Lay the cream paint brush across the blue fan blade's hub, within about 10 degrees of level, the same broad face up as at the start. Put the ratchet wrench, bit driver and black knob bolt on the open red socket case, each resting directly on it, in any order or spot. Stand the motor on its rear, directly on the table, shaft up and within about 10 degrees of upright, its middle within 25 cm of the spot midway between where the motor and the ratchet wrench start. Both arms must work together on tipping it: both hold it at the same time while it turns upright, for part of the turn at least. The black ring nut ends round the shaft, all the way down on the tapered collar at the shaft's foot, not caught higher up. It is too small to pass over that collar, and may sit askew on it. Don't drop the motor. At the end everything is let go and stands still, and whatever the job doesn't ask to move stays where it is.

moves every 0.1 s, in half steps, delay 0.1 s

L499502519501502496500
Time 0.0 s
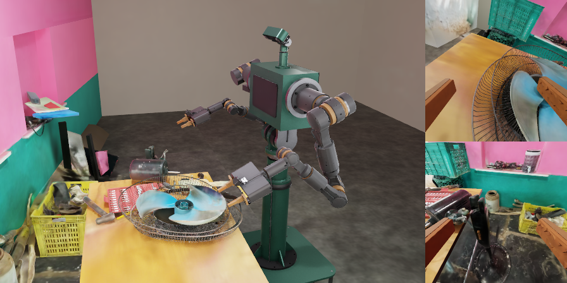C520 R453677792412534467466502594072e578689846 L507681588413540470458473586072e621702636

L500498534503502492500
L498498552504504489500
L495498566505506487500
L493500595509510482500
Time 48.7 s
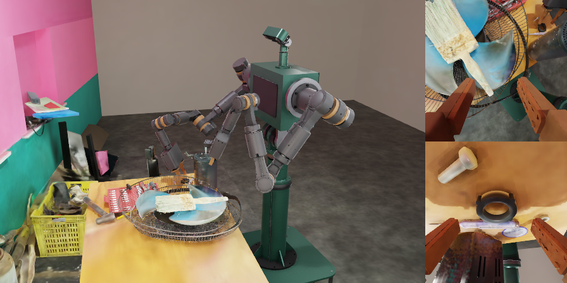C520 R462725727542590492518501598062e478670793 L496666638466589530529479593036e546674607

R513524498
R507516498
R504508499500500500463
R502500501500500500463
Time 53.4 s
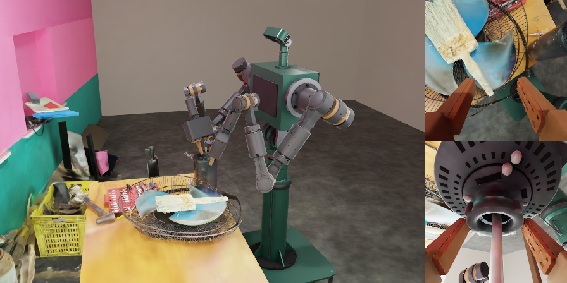C520 R490684709531590468570501572046e488674782 L496666638466589530529479593036e546674607

hold
hold
R499502502500500500516
R499502502500500500516
R500502500500500500511
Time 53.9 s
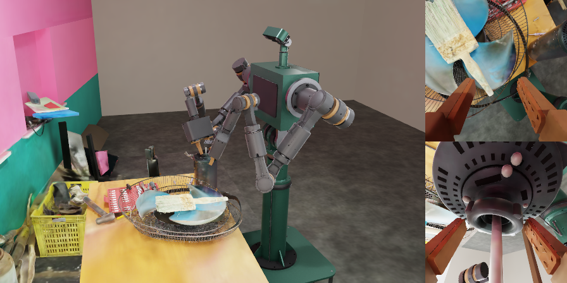C520 R490684709531590468570501572061e488675782 L496666638466589530529479593036e546674607

hold
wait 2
R494486504
R490474509
R479450522
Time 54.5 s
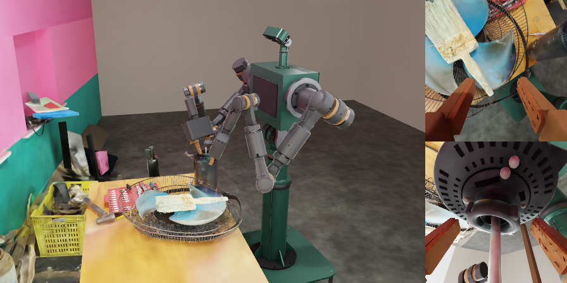C520 R489683710531590469569501572061e486673782 L496666638466589530529479593036e546674607

R469428533
R467436537
R466450541
R476466532
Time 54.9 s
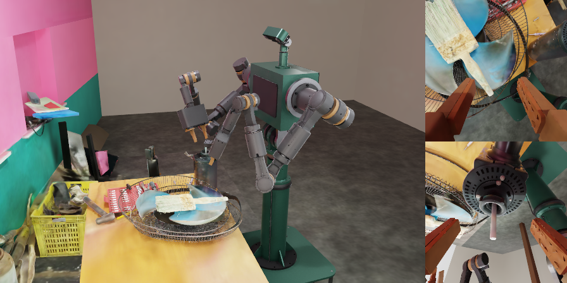C520 R483670719531590469569501572061e480667782 L496666638466589530529479593036e546674607

R485482518
R493492508
hold
hold
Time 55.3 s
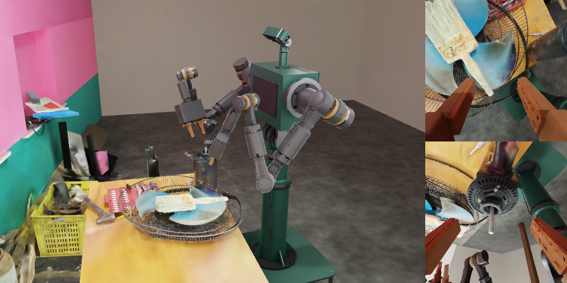C520 R481667721531590469569501572061e478666783 L496666638466589530529479593036e546674607

hold
hold
hold
hold
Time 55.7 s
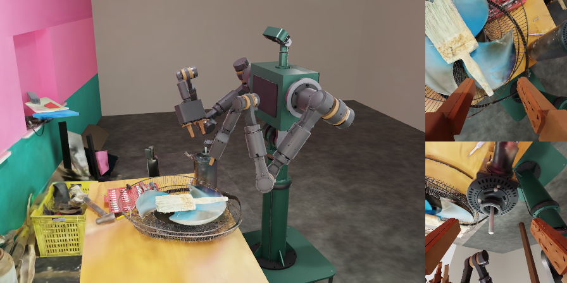C520 R481667721531590469570501572061e478666783 L496666638466589530529479593036e546674607

hold
hold
hold
hold
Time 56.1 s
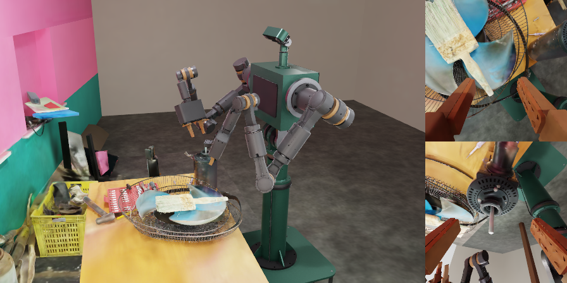C520 R481667721531590469570501572061e478666783 L496666638466589530529479593036e546674607

hold
hold
hold
hold
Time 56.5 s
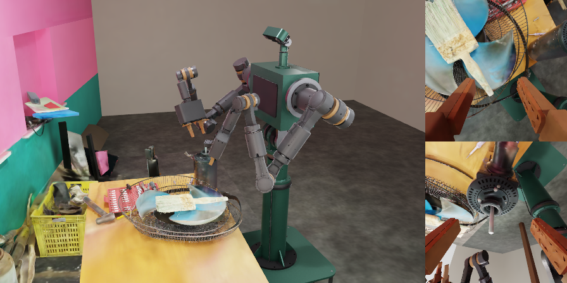C520 R481667721531590469570501572061e478666783 L496666638466589530529479593036e546674607

done
